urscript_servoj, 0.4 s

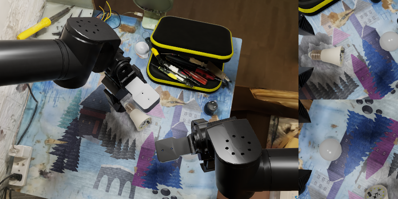R joints -71 -34 103 -128 2 75 59, 314 -86 84, 0 -1 -100, 94 34 0, 80. L joints -103 29 -137 -92 28 4 -45, 420 114 87, -13 -16 -98, -77 64 0, 60. Camera 190 35 1000, 25 3 -97, 12 -99 0
servoj([-1.2358, -0.6006, 1.8044, -2.2285, 0.0262, 1.3139, 1.0298]) # right
rq_move(39) # right
servoj([-1.7998, 0.4992, -2.3923, -1.6020, 0.4850, 0.0774, -0.7821]) # left
rq_move(94) # left

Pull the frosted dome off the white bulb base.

halt
